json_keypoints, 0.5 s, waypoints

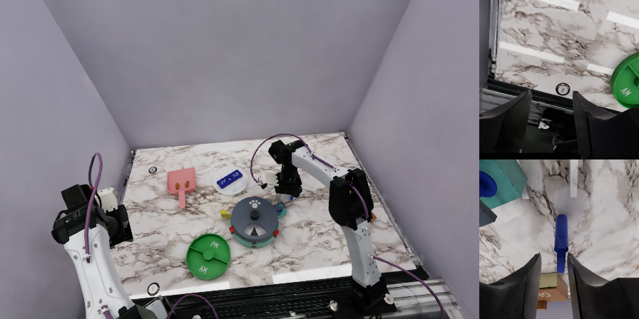R 398 -178 68, -3 -2 -100, 100 -3 -3, 30. L 205 415 206, 40 12 -91, 28 -96 0, 47. Camera -100 73 882, 65 -4 -76, -9 -100 -2
{"right": {"points": [401.5, -175.7, 187.7, 373.3, -177.3, 68.5, 423.0, -178.6, 67.1]}, "left": {"points": [156.2, 399.9, 314.9, 214.2, 382.8, 206.0, 195.2, 446.9, 206.3]}}

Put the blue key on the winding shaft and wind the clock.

{"right": {"points": [401.7, -174.7, 190.3, 376.2, -175.0, 70.5, 425.7, -176.9, 70.2]}, "left": {"points": [156.2, 399.9, 314.9, 214.3, 382.4, 206.0, 195.1, 447.2, 206.3]}}
